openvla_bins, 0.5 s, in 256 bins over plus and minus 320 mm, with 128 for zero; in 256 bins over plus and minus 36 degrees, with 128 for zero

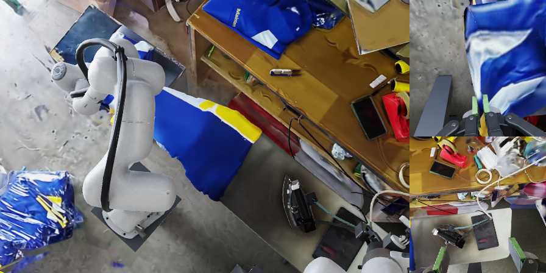R 467 261 1339, 32 -22 92, 78 62 -12, 88. L -434 -145 2091, 22 24 95, 53 -84 9, 9. Camera 1777, 0 -16 -99

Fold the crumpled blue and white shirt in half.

128 128 128 128 128 128 255 134 108 108 114 134 97 0
